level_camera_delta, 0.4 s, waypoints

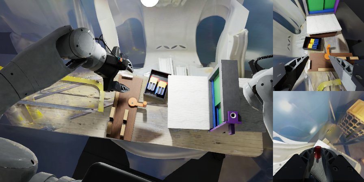R 398 820 280, 37 85 37, 50 15 -85, 16. L -26 866 302, 56 82 -11, -19 0 -98, 60. Camera 992, 0 96 29, 100 0 0

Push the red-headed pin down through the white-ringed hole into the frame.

R492470477522486476484 L500501499500500500499
